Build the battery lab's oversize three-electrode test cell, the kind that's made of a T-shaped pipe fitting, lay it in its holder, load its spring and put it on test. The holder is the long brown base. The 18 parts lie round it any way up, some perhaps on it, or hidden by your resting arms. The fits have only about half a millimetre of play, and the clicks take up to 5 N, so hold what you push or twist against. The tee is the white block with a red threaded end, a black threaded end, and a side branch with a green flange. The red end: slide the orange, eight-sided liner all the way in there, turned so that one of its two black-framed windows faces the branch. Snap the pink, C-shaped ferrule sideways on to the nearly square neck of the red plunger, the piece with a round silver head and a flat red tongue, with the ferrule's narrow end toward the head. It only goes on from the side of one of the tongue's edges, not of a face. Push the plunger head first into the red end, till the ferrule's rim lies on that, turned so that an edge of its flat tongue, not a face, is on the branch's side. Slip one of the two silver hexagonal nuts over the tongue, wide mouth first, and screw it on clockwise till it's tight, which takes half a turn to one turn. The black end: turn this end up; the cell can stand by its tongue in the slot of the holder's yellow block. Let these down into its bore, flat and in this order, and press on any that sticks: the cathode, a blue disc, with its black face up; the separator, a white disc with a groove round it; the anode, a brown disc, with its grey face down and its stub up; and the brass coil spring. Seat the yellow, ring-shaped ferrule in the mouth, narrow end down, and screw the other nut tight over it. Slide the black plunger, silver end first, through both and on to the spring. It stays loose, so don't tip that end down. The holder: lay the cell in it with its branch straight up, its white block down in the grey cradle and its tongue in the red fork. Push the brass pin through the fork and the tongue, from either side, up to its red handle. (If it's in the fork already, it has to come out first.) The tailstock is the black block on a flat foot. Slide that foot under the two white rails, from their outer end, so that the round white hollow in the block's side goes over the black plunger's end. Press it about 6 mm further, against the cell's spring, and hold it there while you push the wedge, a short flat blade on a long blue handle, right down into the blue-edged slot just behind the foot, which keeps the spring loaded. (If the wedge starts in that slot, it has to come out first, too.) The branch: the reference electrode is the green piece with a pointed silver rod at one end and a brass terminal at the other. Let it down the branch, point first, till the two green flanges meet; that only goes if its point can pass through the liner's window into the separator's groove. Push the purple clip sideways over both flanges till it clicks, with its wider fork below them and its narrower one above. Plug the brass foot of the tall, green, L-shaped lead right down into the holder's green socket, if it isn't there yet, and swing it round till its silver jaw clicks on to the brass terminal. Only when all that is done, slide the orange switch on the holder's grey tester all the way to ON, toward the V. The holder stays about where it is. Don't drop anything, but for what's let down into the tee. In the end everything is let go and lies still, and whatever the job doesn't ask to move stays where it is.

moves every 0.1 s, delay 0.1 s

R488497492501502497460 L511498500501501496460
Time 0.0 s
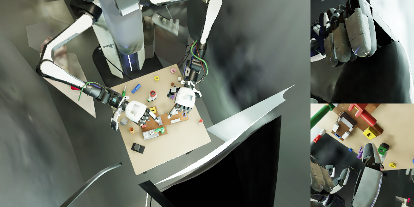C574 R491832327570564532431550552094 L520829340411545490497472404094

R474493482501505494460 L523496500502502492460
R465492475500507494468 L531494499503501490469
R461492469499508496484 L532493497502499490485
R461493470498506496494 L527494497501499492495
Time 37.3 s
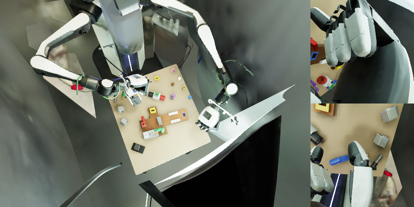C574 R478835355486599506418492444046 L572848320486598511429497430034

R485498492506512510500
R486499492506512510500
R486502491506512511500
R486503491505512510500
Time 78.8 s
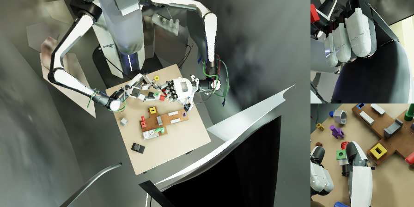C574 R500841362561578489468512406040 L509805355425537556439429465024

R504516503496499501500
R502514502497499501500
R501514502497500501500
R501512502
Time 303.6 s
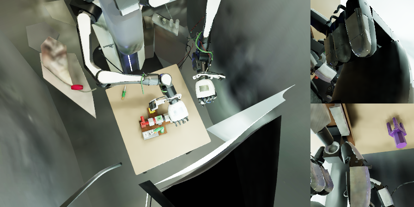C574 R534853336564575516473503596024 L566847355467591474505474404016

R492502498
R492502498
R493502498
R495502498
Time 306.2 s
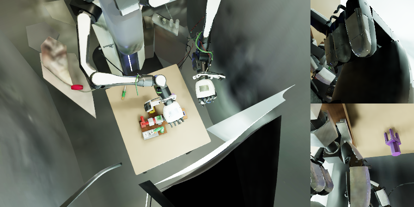C574 R528853334564575516472503596024 L566847355467591474505474404016

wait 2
R498501499 L490498495499500507490
R498501499 L481495490498501514490
R497501499 L478494487498501517490
R497501498 L480495487498501517490
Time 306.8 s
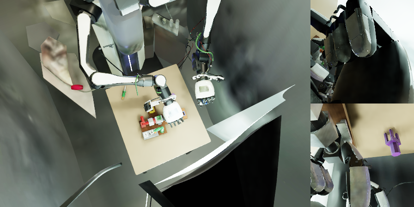C574 R528853334564575516472503596024 L561846352456585472508473404016

R497501498 L481495487497501517490
R498501499 L480496488497501516490
R498501499 L480496488498501516490
L479496487498501517490
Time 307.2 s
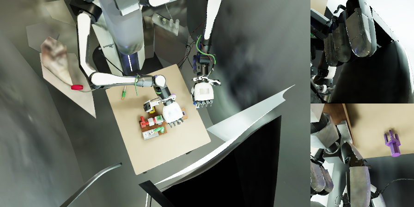C574 R527853334564575516472503596024 L553844347436570470514472405016

L479496486497501517490
L480497487497501516490
L487499492498501510490
L488500493499501509490
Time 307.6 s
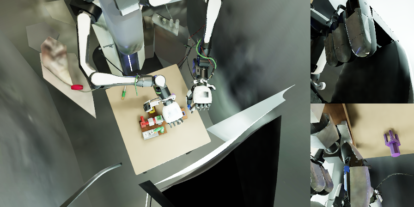C574 R527853334564575516472503596024 L545842343421553469520473406016

L488499492499501510490
L488499492498501509490
L491499495498501506490
L495504497499500503490
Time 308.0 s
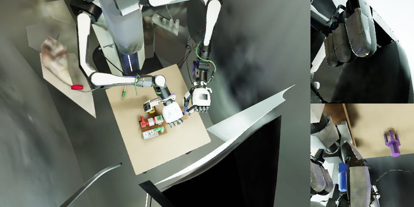C574 R527853334564575516472503596024 L540841340415541468522474406016

L497507499500500502490
L497509499
L497510499501500502490
L497509499
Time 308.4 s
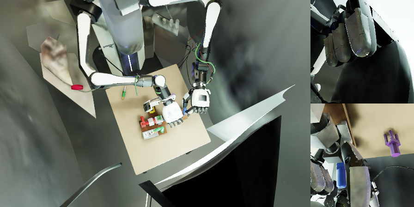C574 R527853334564575516472503596024 L539843339414539468523474406016

L497509500500501502490
L498505500
L500503500
hold
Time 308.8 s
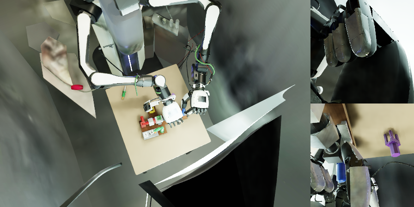C574 R527853334564575516472503596024 L538845339413537469523475406016

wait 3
L500503503499499500490
L499505504498499499490
L499507506497499499490
L497507506497500500490
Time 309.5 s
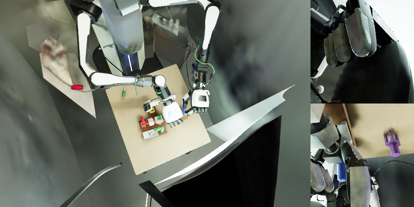C574 R527853334564575516472503596024 L539846340413537467524472407016

L498508504
L499508502
L498506503
L498503504
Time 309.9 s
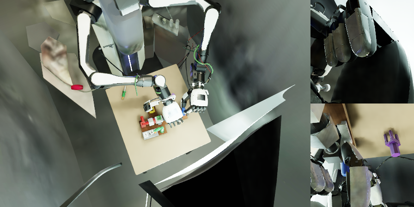C574 R527853334564575516472503596024 L538848341413536466524470408016

L499503503502500501490
L500503500504500501490
L501504499507500501490
L501503498508500502490
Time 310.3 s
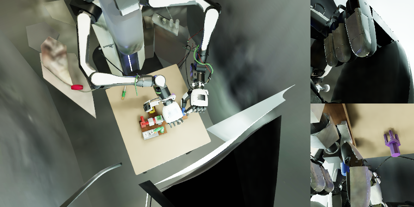C574 R527853334564575516472503596024 L539849341413536466525472407016

L501502498508500502490
L501502498508500502490
L501502498508500502490
L502502497508500502490
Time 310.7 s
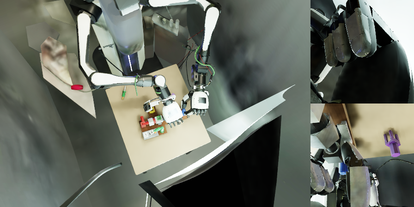C574 R527853334564575516472503596024 L539849340412536469525480405016

L501501499505500501490
hold
hold
hold
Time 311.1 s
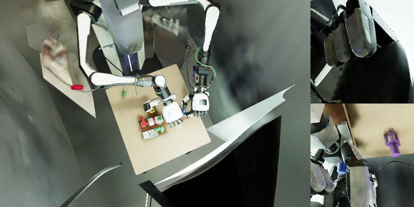C574 R527853334564575516472503596024 L539850339411536471526487404016

hold
hold
hold
hold
hold
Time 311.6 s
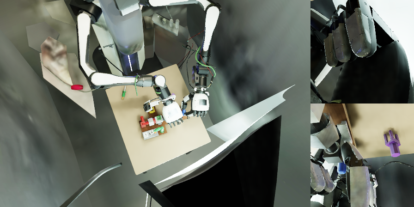C574 R527853334564575516472503596024 L539850339411537471526487404016

L500502500
L500504500
L501505500
L501506500
L501506500
L501506500
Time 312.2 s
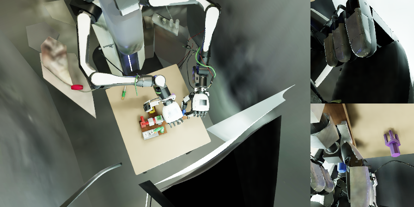C574 R527853334564575516472503596024 L539851339411536471526487404016

L500504500
L501503500
L500502500
L500503500
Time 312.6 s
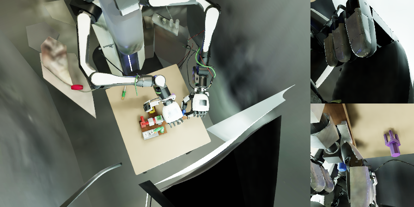C574 R527853334564575516472503596024 L539851339411536471526487404016

L500503500
L500502500
L500502500
L499502500
L499502500
L499502500
R502500500 L499501500
R504499501 L499501501
R503499500500500500521 L499501501501501500524
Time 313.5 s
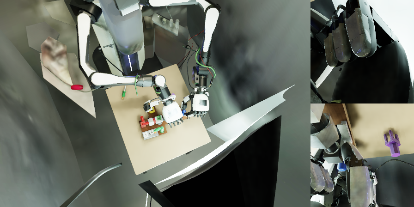C574 R527853334564575516472503596024 L539851339411535471526487404016

R503499500500500500521 L500501501501501500524
R503499500500500499512 L500501501500500500516
R511494504500498496509 L502496498499499500510
R513492505500497496507 L503495498499499500507
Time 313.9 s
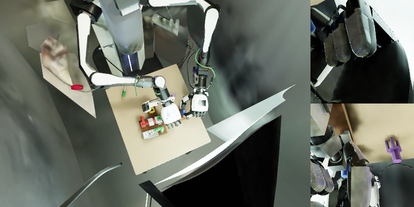C574 R524855333561578514474502597032 L539853340411537473525489404027

R513492505500497497505 L502496498499500500506
R511493505500498497505 L502497499499500500505
R509495504500498497505 L502498499
R506481504500498498505 L514492503
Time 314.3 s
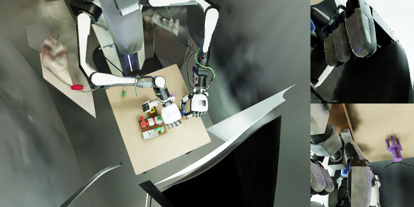C574 R525855333562577515474503597034 L538853340411537473525489404029

R504468505 L525486506499499500500
R504472503 L525489505
R496474502500498498496 L523492505500498493509
R488474504501495499500 L518493506501500489509
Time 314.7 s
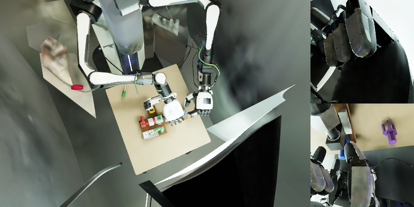C574 R527846335563576516471503596034 L545849341412537472526488404030

R482479507502489501500 L512494506501501486508
R480485506502484503500 L509494505501501484506
R475493509503483503500 L506494505501501484505
R472496510504483502500 L503494505501501484500
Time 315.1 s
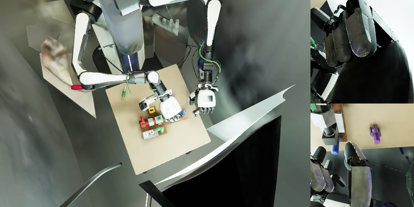C574 R521839338556578528455500589034 L551848343422556473521484404034

R469498511503482502500 L503494505501501483500
R468498511502482502500 L502495505501501484500
R466499512502482501500 L501495505501502485500
R465499514502482500500 L501496505501502484500
